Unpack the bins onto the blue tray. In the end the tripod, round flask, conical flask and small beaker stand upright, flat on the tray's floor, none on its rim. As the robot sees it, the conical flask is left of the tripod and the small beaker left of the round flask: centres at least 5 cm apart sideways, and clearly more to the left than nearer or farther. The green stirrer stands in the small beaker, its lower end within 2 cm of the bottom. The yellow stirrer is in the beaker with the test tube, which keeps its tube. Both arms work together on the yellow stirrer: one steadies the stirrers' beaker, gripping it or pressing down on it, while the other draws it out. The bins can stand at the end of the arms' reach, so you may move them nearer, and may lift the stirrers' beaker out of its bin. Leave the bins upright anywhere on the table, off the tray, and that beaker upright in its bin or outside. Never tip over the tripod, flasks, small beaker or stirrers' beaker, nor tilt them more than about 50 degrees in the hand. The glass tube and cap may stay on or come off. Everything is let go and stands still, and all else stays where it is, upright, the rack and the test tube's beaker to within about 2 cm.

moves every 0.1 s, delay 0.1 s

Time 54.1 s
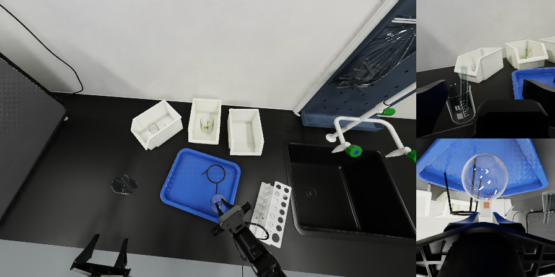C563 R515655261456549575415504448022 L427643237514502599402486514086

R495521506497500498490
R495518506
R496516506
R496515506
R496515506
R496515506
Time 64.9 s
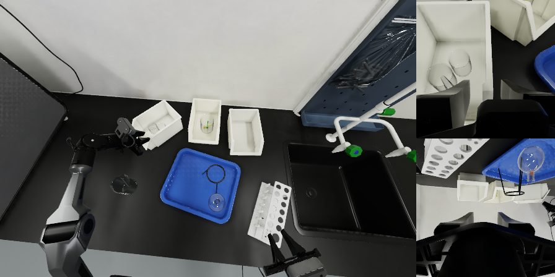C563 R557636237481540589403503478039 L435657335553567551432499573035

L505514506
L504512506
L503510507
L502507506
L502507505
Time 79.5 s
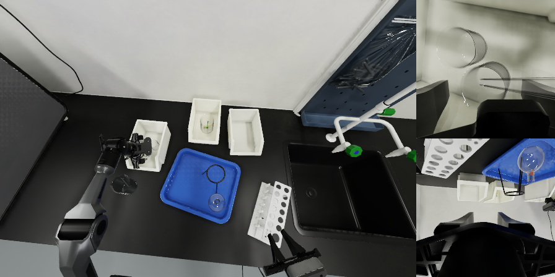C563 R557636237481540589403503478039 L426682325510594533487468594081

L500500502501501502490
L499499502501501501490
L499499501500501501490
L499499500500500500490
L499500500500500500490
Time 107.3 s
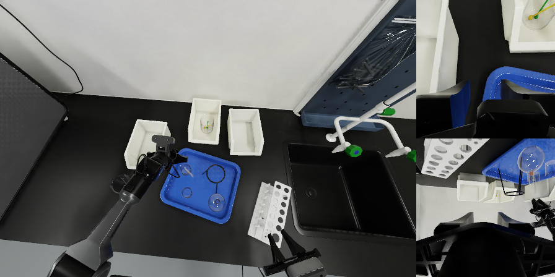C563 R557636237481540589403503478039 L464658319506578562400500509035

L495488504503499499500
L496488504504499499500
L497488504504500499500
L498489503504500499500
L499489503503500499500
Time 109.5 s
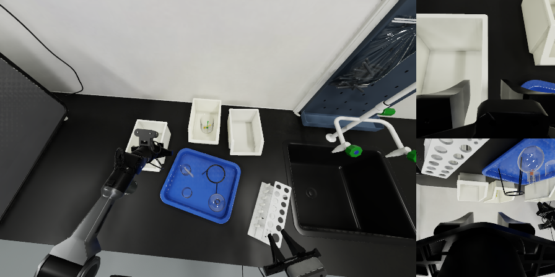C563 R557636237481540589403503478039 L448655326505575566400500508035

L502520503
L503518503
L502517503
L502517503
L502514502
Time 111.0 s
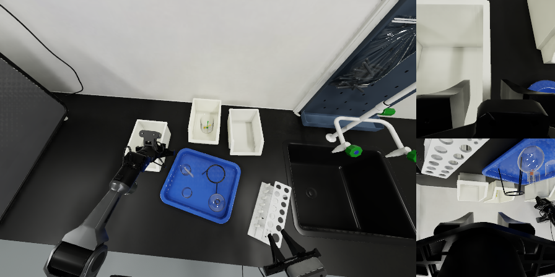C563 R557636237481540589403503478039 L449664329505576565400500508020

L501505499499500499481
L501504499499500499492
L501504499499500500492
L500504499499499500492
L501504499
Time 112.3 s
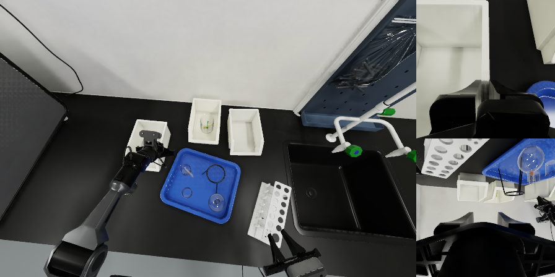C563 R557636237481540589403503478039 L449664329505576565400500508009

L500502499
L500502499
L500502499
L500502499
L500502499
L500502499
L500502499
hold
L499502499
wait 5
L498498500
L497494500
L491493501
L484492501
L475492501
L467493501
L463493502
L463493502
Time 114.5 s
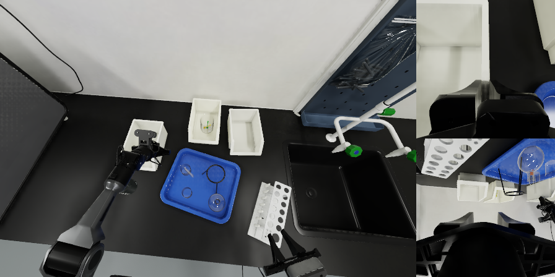C563 R557636237481540589403503478039 L441664330506577564400501508009

L465492502
L466492501502501502492
L467492501502501502492
L470492502502502502492
L474492502502502502492
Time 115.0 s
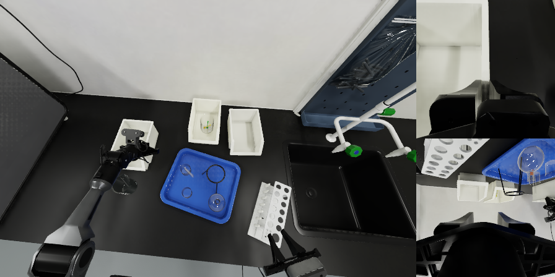C563 R557636237481540589403503478039 L429664330505577564400501507009

L479494502502502502492
L483495502
L485495502
L485496502
L487496502
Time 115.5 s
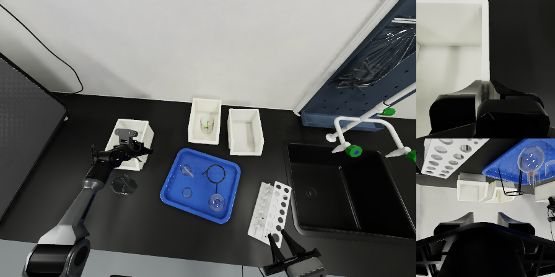C563 R557636237481540589403503478039 L424664330505577564400500508009

L487498502
L487500502
L489501502
L491500502
L492500501
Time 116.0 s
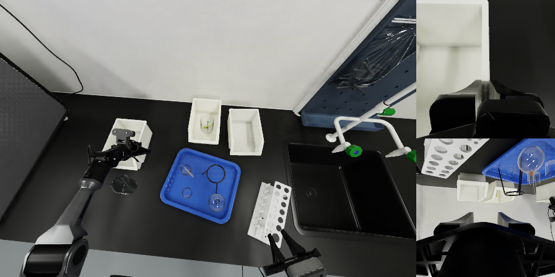C563 R557636237481540589403503478039 L422664331505576565400500508009

L493500501
L493500501
L493500501500500502526
L493500501500500501526
L493498501501501502518
L497486505504503503500
L501480506506503503500
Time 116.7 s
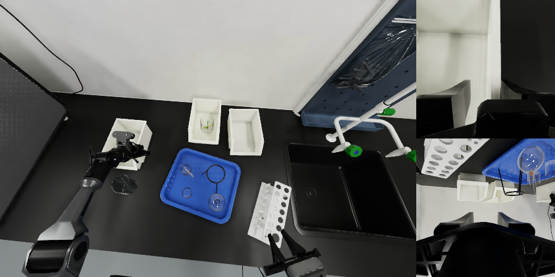C563 R557636237481540589403503478039 L420670329504579561400501506033

L502481506506503502500
L502484505505502501500
L501490504503501501500
L501496503
hold
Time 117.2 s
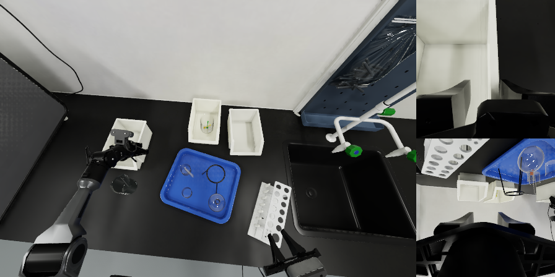C563 R557636237481540589403503478039 L420665331505577564400499508033

hold
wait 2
L500492496
L501483492
L508471495502500500500
L516464499504500499500
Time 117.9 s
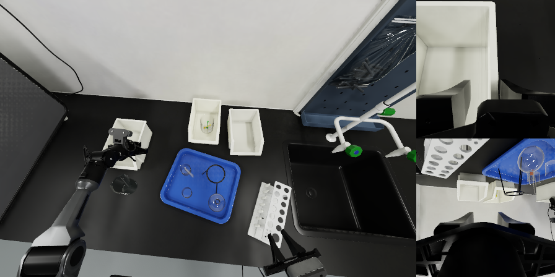C563 R557636237481540589403503478039 L420660330504575566400499507033

L526471509506500499500
L533480515507500499500
L535489518507500499500
L536496522507500499505
L535499524508500499505
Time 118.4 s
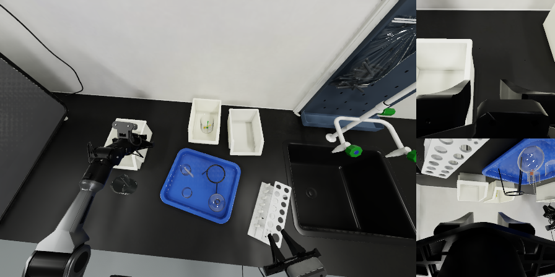C563 R557636237481540589403503478039 L433650336506568573400500507035

L535498525508500499500
L535497525509500499500
L535496525509499499500
L535496525509499500500
L535495525510500500500
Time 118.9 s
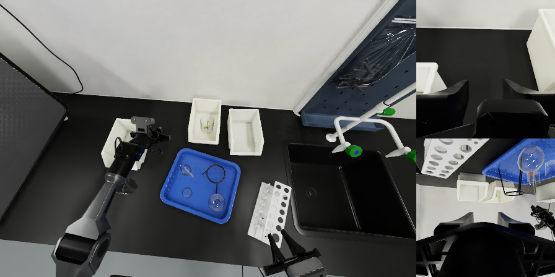C563 R557636237481540589403503478039 L448650346506560580400502507037

L534494523510500500500
L530493521509500500500
L522492517507500500500
L517492513506500501500
L513492510505500501500
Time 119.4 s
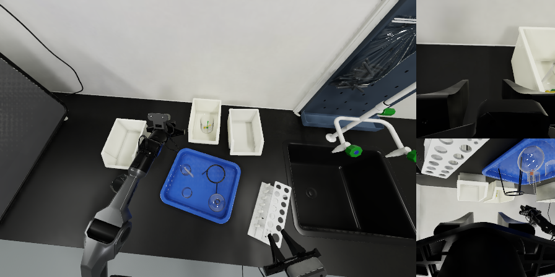C563 R557636237481540589403503478039 L461650354507552585400503507037

L511492509505499501500
L510491507505500501500
L508491506504500502500
L506490505504500502500
L505490504504500502500
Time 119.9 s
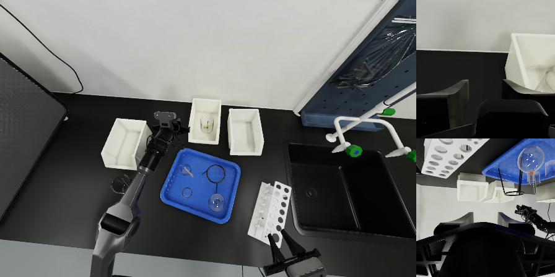C563 R557636237481540589403503478039 L465651358508549587400504507037

L505489504504500502500
L505489504504500502500
L503489503503499502500
L501489501503500502500
L498489500502500502500
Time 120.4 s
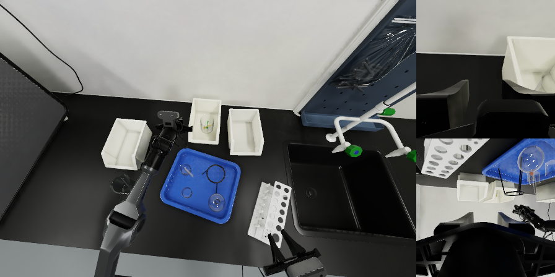C563 R557636237481540589403503478039 L468651359507548588400504506037

L498488500503500502500
L498487500503500502500
L498488500503500502500
L498488500503500502500
L499489500
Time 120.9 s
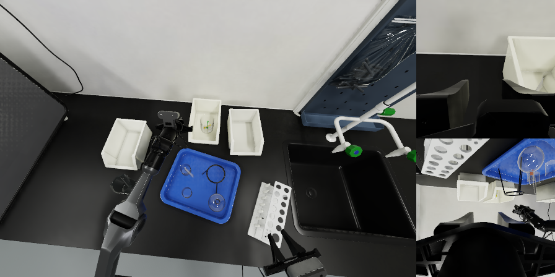C563 R557636237481540589403503478039 L467651359506547588400502506037

L500492500
L501496500
hold
hold
hold
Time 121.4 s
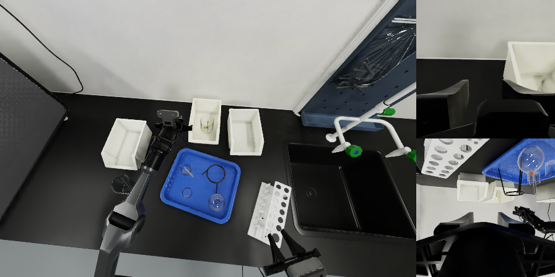C563 R557636237481540589403503478039 L467648359506545589400501506037

hold
L510503493
L521506487
L525507485
L523506487
L516506490
L511506492499500500500
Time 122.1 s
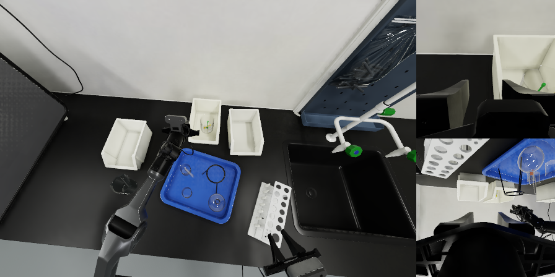C563 R557636237481540589403503478039 L477651354508545589400502508037

L508508494
L508509494
L507511495
L509513495
L507515498
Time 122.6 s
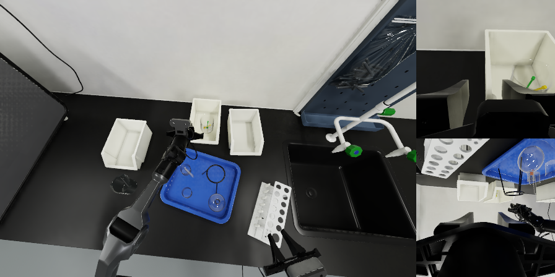C563 R557636237481540589403503478039 L481653351508545589400502508037

L504517501
L501519506
L499522508
L497517506498498501500
L496515506498498501500
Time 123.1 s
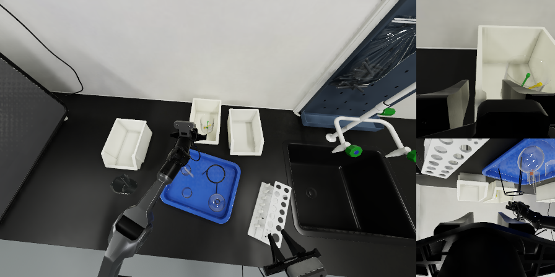C563 R557636237481540589403503478039 L483658353509544589400503508037

L496513506498498502500
L496513506498498502500
L494513503497498503500
L494514503497498502500
L495513504498499502500
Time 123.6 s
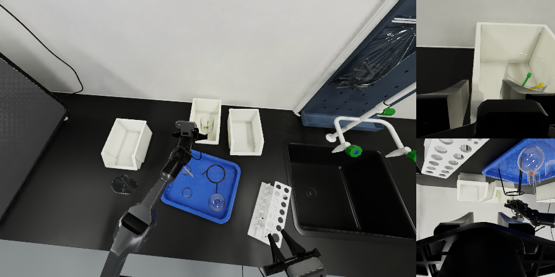C563 R557636237481540589403503478039 L484660355509544589400504508037

L495513505498499502500
L493512504498498502500
L492509502497498502500
L492507501497498502500
L492506501498498502500
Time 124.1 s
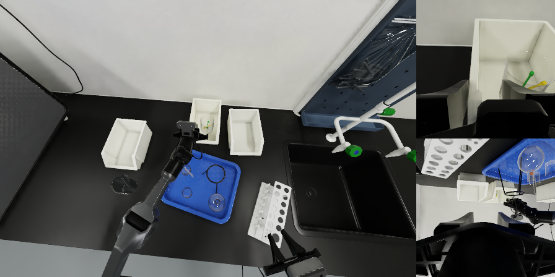C563 R557636237481540589403503478039 L485662356509544589400504509037

L492506501498498502462
L492507501498498502462
L495505500498499502477
L498505499499499502487
L499505499499500502487
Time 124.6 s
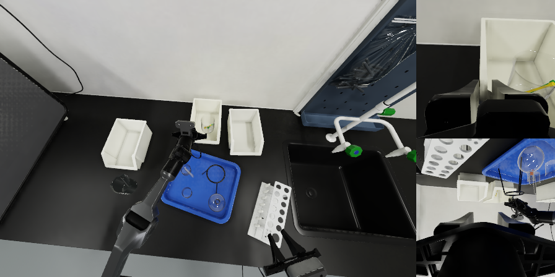C563 R557636237481540589403503478039 L483662356508545589400504507014

L499505499499500501487
L498504499
L499504499
L500504499
L500504499
L499504500
L499503500
L499503500
L500503500
L500503500
L500503500
L499503500
L499502500
L500502500
L500502500
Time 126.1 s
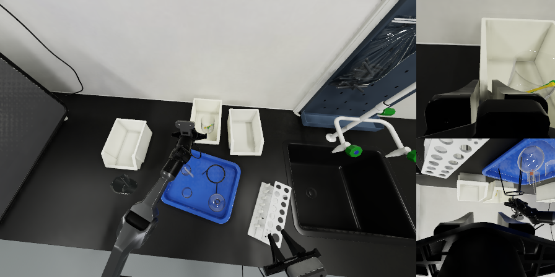C563 R557636237481540589403503478039 L483662356508545589400503507014

L500502500
L500502500
L500502500
L499502500
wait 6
L498498500
L497494501
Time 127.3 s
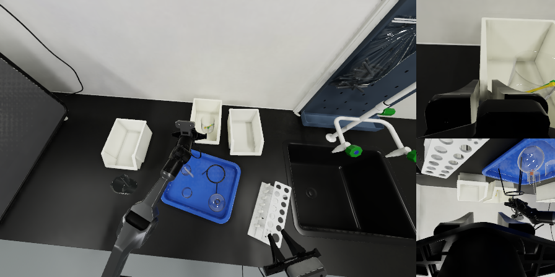C563 R557636237481540589403503478039 L483662356508545589400503507014

L489493501
L482491502
L473492502
L466493504
L460492506501497498490
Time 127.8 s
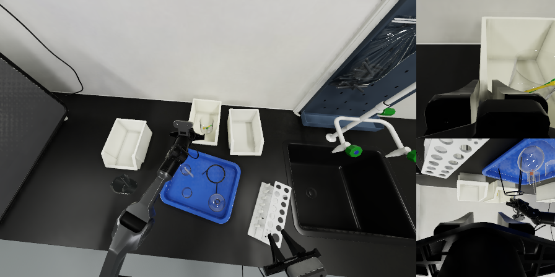C563 R557636237481540589403503478039 L479662356510546588401501510014

L456493507501496498490
L454493507501496497490
L453493507501496497490
L457493502501492496490
L461494496501488496490
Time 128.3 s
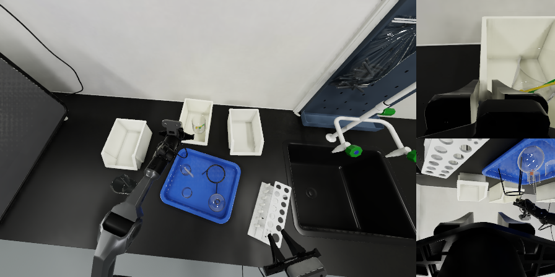C563 R557636237481540589403503478039 L466662356509546588401499510014

L467494490501484495490
L470495486501482495490
L472495483501480495490
L473495481500479495490
L474495481500478495490
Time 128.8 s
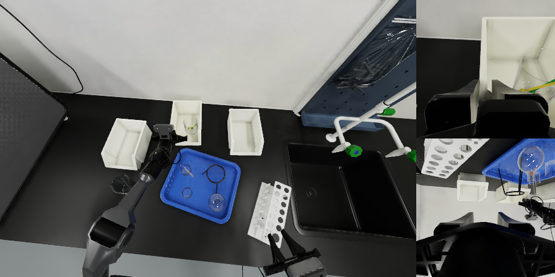C563 R557636237481540589403503478039 L457662351494545589400499494014

L474495481501477495490
L474495481501476495490
L474495483502477495490
L476496486502480496490
L477497489502482496490
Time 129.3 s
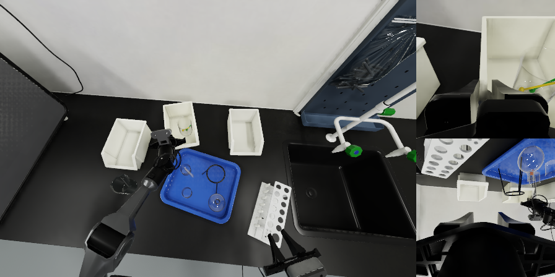C563 R557636237481540589403503478039 L452662344478546586403500476014

L479498490502483496490
L479499490502484496490
L480500490502484497490
L480502491501485497490
L481504492501486497490
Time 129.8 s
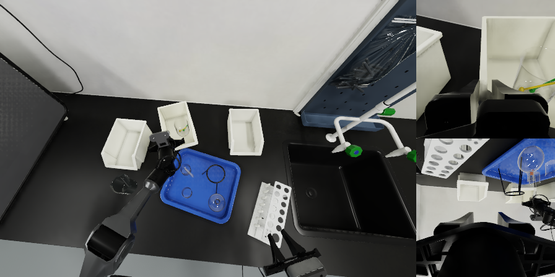C563 R557636237481540589403503478039 L450662342471546584406501467014

L482504493501487498490
L483504494501488498490
L483504495501489498490
L484503495501490498490
L484504495501490498527
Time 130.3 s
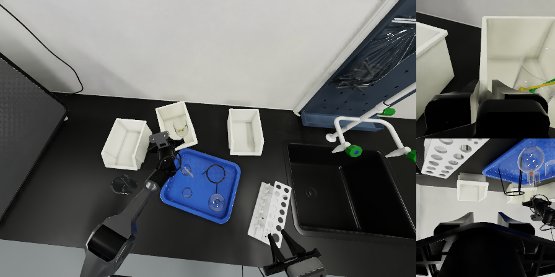C563 R557636237481540589403503478039 L449662341470546584406502465014

L484504495501490498527
L486502496501491499519
L492493501502495499500
L497488502503498499500
L498489503
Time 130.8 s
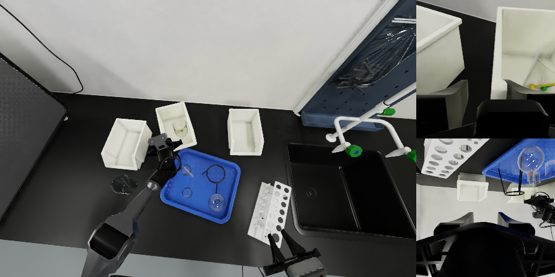C563 R557636237481540589403503478039 L445666339463547580410502457039

L499491502
L499492502
L500493502
L500494501
L501496501
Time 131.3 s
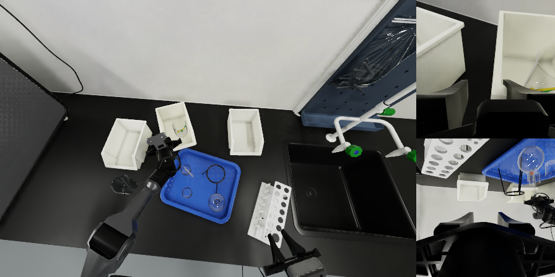C563 R557636237481540589403503478039 L444664340463546580410504456039

L502498500
hold
L502501500
L502501500
L502501500
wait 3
L505501501500504500500
L508500503500507500500
L511501503500510500495
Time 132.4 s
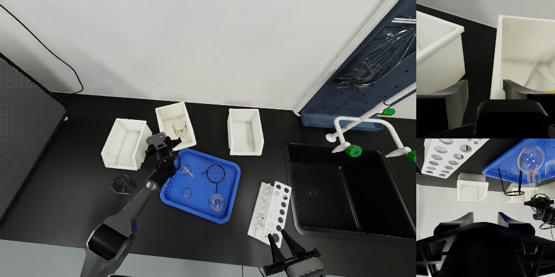C563 R557636237481540589403503478039 L445663340465546582409504458039

L512502503500511501495
L507503502499508501463
L503503501499504500465
L500502500499502500480
L500502500499501499487
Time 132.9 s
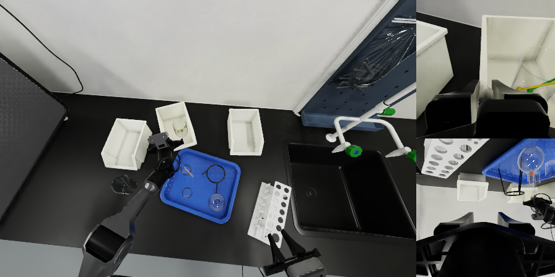C563 R557636237481540589403503478039 L449663341472545585406504467014

L500502500499501499487
L500502500499501500487
L498499499
L497494499
L493493499500499500490
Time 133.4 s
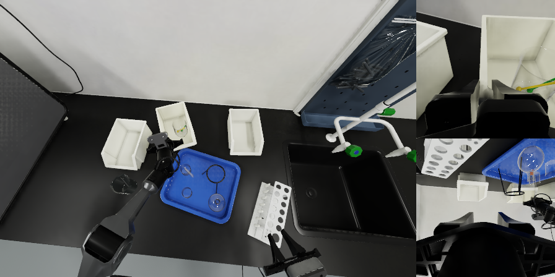C563 R557636237481540589403503478039 L448663341473546585406504467014

L488492499
L482493499
L479493500501497499490
L480494501501497500490
L482495501501497500490
